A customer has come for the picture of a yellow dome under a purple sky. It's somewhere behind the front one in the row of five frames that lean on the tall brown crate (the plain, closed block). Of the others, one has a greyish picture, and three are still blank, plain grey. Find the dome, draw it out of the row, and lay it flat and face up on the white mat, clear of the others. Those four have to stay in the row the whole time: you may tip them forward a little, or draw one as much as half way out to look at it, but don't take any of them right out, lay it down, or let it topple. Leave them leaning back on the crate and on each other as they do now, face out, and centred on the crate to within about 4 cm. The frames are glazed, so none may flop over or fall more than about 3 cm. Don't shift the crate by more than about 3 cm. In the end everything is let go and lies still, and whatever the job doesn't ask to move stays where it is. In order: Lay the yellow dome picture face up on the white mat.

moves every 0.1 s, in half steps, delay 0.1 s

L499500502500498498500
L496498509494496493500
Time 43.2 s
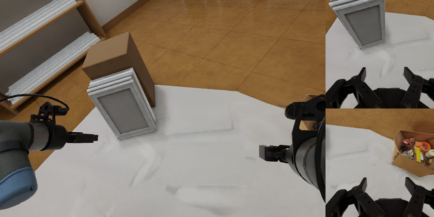C546 R542614299514586549596499474088 L391615338512587548597501474087

L489496521488492486500
L482494535482486480500
L475494548479480474500
L470494559473474468500
L462498569468470463500
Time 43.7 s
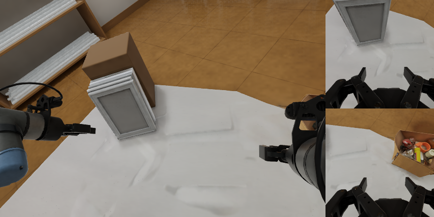C546 R542614299514586549596499474088 L387614345521590538598482487087

L454502578461466460500
L445510586456462457500
L437516594453460454500
L432528600449456453500
L425536604445454454500
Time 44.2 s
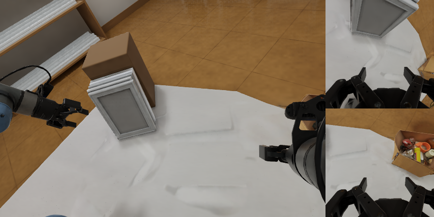C546 R542614299514586549596499474088 L375616365544588517584453526087

L421548605441452453500
L415560604439452454500
L414572600437452454500
L413584594435454457500
L413592588435454457500
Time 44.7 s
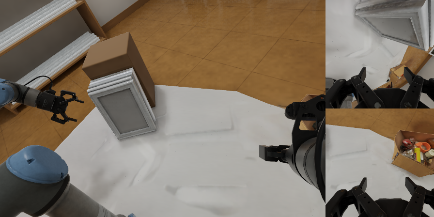C546 R542614299514586549596499474088 L357630387570571499547454575087

L415600581434456459500
L419604572437460462500
L427606562437464464500
L433606552442468467500
L441602544445472471500
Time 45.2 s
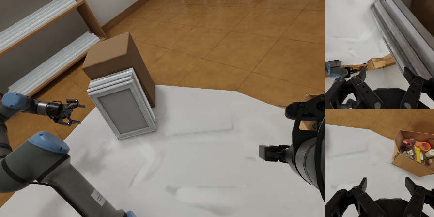C546 R542614299514586549596499474088 L339652403589545495511490599087

L449594534452476475500
L459582525459480477500
L468568519466484482500
L477552514476488486500
L485534508483492492500
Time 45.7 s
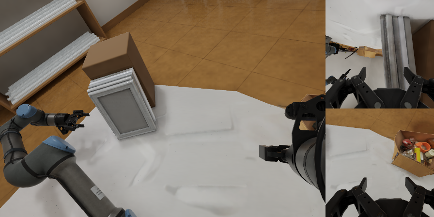C546 R542614299514586549596499474088 L331670408596529497497520598087

L493516504493496496500
L496506501
hold
hold
hold
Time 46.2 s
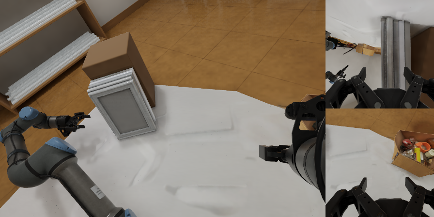C546 R542614299514586549596499474088 L330672409596527498496523597087

R497500503
R486500512497494503500
R471500526493488506500
R453500543490480511500
R438500555489476513500
R422500567486470518500
R408502577485466520500
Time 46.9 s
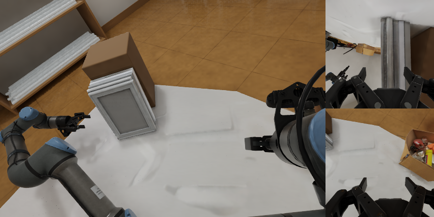C546 R531615308500590543599505488088 L330672409596527498496523597087

R395502589484460525500
R382502596483458529500
R372502605484454533500
R365506611485454539500
R358508616486452543500
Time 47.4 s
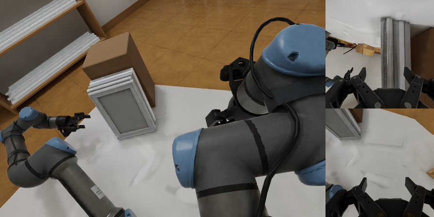C546 R505615330467591526594529519088 L330672409596527498496523597087

R355508621487454547500
R354510626488456549500
R355514630490458552500
R359518635493460555500
R365524635496464559500
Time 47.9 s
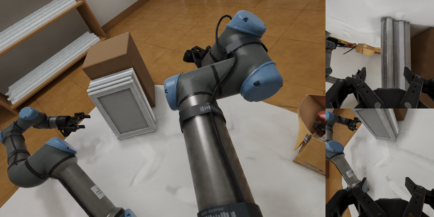C546 R472618358430571501565563543088 L330672409596527498496523597087

R374530637497470561500
R384536637497476561500
R395544640499482562500
R407552637501488562500
R418560634501494560500
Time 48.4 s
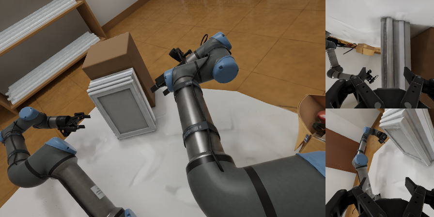C546 R447626389406531486520584550088 L330672409596527498496523597087

R432568629500500558500
R445576625502504555500
R457582616503508551500
R470584609502512547500
R479588598501514543500
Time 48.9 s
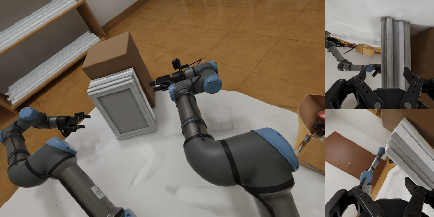C546 R435642416401490489486584552088 L330672409596527498496523597087

R487588588500516539500
R492584574500516533500
R498578565501516529500
R501572553500516523500
R502558541501514518500
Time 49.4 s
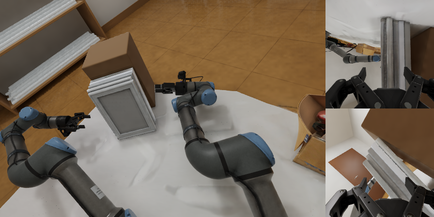C546 R434660433407465501471578555088 L330672409596527498496523597087

R503544528499510513500
R502528516500506508500
R500514508
R499504502
hold
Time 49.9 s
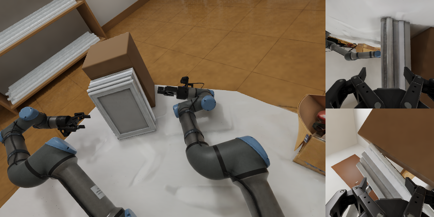C546 R434666437409459506469577556088 L330672409596527498496523597087

hold
hold
R496500499508502500500 L511500503
R493500498514506498500 L523500509
R491498498520508499489 L534500510
R491498498520508499489 L534496512
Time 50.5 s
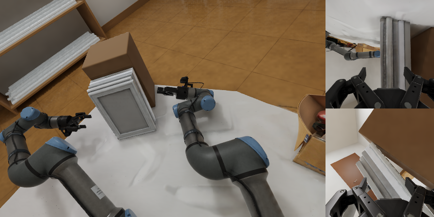C546 R433667437409459506471573562088 L332672410596527498495523597087

R491492498522508498489 L534496510
R491498498520508499500 L532496511
R491498498520510499492 L534496510
R491494498520508499492 L534496510
R491494498522510498492 L536496512
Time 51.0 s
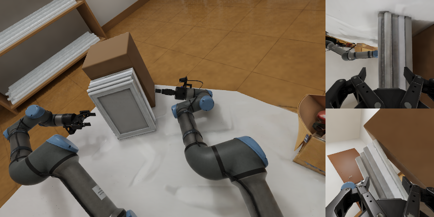C546 R431666436409459505476562575070 L339673412596527498495523597087

R492494500520508499500 L532496511
R491498498520510499492 L532496511500498500500
R491494498520508499492 L534496510
R491496498520508499492 L535496510
R492492500520508499500 L534496510
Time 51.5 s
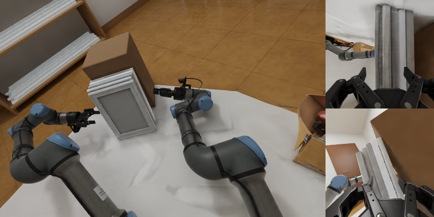C546 R429665436409459505482549585061 L346673415596526499495523597087

R489498499524510498492 L533496506
R487498499529512499492 L532496504
R489496497527512499493 L530496503
R487494497523510500493 L525496502
R485496498518508499494 L525496502
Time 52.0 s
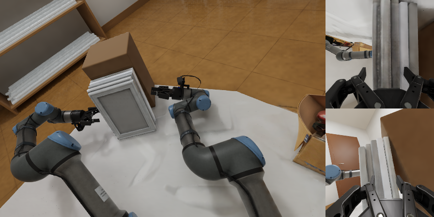C546 R427665436409459505490533594053 L352673416596526499495523597087

R483490498520508499494 L525494500
R485494500516506498500 L521494501
R485496500508504500500 L519494501
R485492500 L519496501
R485496500 L519496501
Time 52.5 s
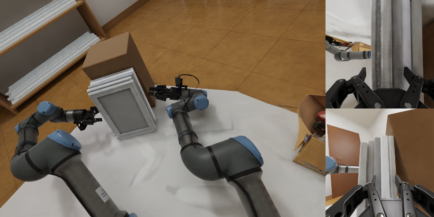C546 R424664435409459504494523597047 L356673416596527499494523597087

R487494499 L516496500
R488492501 L515496500
R488494501 L515496500
R492494500 L512496499
R492500500 L512496499
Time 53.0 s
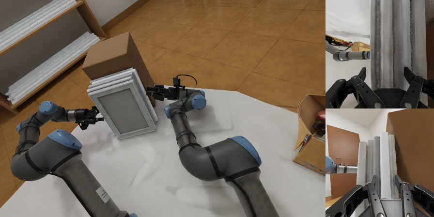C546 R421663435409459504494523597047 L359673416596527499494523597087

R494498500 L512496499
R492496500 L511496501
R494498500 L510496499
R494498500 L510496499
R494498500 L510496499
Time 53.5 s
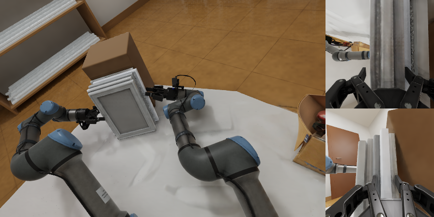C546 R420663435409459504494523597047 L360673416596527499494523597087

R494496500 L510496499
R494496500 L508496500
R494498501 L508496500
R494496501 L508496500
R494496501 L510496499
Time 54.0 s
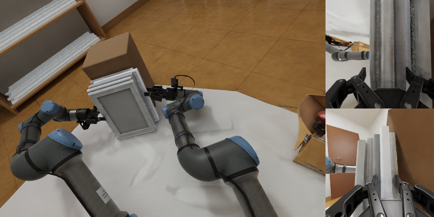C546 R418662435409459504494523597047 L361673416596527499494523597087

R494498500 L510496499
R494498500 L510496499
R494500500 L510496499
L508496500
L506496500
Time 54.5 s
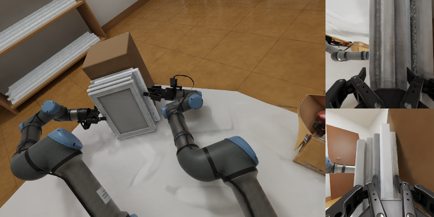C546 R417662435409459504494523597047 L363673416596527499494523597087

L504496501
L504496499
L504496499
L502496500
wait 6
R500500500502500500460
R500500500502500500460
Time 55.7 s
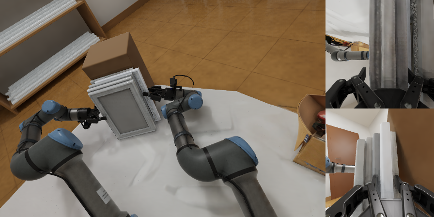C546 R417662435409459504494523597047 L363672416596527499495523597087

R500500500500500500460
R502500500500500498471
R502500500500500500476
R500500500500500498476
R500498500500500500476
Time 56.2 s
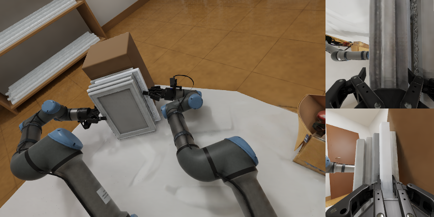C546 R417662435409459504494523597025 L363672416596527499495523597087

hold
hold
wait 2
R510496499 L487500499
R521494501 L475500498
R523494502 L475502498
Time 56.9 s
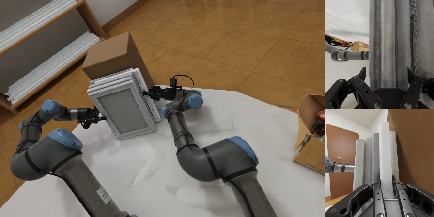C546 R418662435409459504494523597025 L362671416596527499495523597087

R526494504 L475506498
R525494502 L473506499
R532494502 L464506497
R532492502 L464506497
R528492503 L470504497
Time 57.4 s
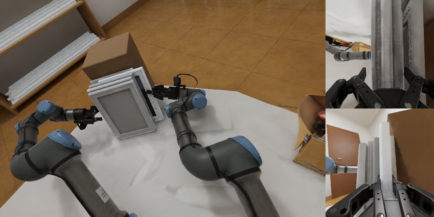C546 R424662436409459504494523597025 L355672416596527499495523597087

R525492502 L472500497
R525494502 L476496494
R527494501 L475494492
R525494502 L477496491
R523494502 L480496493
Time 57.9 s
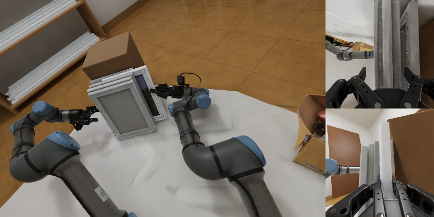C546 R429662436409459504494523597025 L350670415596527499495523597087

R519494503 L480498495
R517494502 L484498496
R515494500 L486500495
R515498500 L488498495
R515496500 L488498495
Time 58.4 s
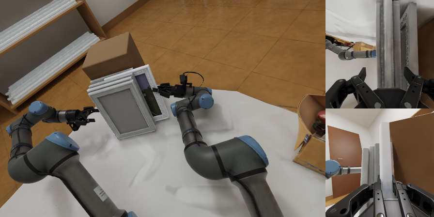C546 R432662436409459504494523597025 L347668414596527499495523597087

R513494503 L490498494
R513496501 L491498496
R511494501 L491498496
R511498501 L491498496
R509494502 L493502496
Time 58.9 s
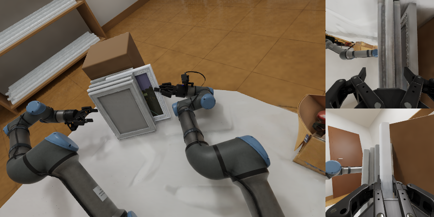C546 R434662436409459504494523597025 L345667413596527499495523597087

R511494501 L493500498
R509498502 L493500498
R509498502 L493502498
R506498500 L495502497
R508498500 L495502497
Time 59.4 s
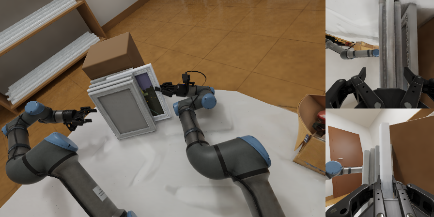C546 R435661436409459504494523597025 L344666412596527499495523597087

R508498500 L493502498
R506496500 L493502498
R507496502 L493500498
R509496502 L495502497
R509496502 L493502498
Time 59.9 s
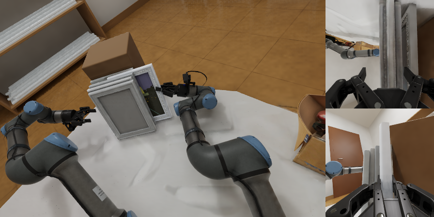C546 R436662437409459504494523597025 L343665412596527499495523597087

R508498500 L495502497
R506498500 L495502497
R504498501 L497504497
R502496501 L498504499
R502496501 L498504499
